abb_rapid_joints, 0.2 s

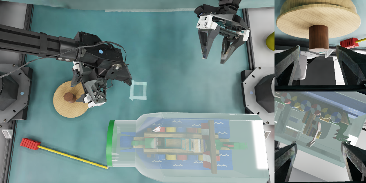R joints -54 10 32 45 99 10, 90 -225 157, -89 23 -40, -7 -92 -39, 60. L joints 7 24 14 -10 95 -12, -4 192 77, -27 65 -71, -93 -37 0, 47. Camera -126 4 667, 21 -1 -98, 1 -100 1
T_ROB_R: MoveAbsJ [-54.5,10.2,32.0,45.3,99.0,10.1], vmax, fine, tool0;
T_ROB_R: g_MoveTo 59.6;
T_ROB_L: MoveAbsJ [7.2,23.9,14.0,-10.5,95.1,-11.8], vmax, fine, tool0;
T_ROB_L: g_MoveTo 47.2;

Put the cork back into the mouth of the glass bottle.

T_ROB_R: g_MoveTo 59.7;
T_ROB_L: MoveAbsJ [6.1,21.6,18.5,-10.6,91.1,-11.7], vmax, fine, tool0;
T_ROB_L: g_MoveTo 47.5;
